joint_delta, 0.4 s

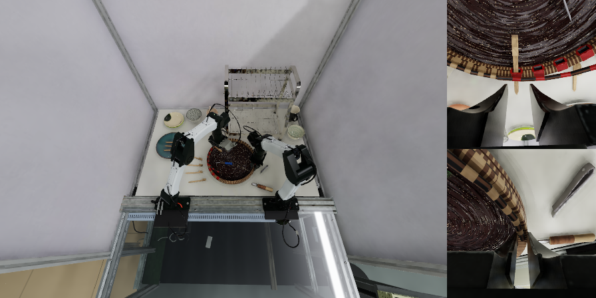R joints 25 97 59 -54 1 52, 215 -175 47, -3 -2 -100, -45 -89 3, 14. L joints -35 131 116 -78 6 94, 366 72 85, -9 -6 -99, -77 64 3, 31. Camera -190 -4 979, 50 2 -87, 1 -100 -2

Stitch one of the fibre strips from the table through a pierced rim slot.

R502505497499506503486 L543511508507492541505
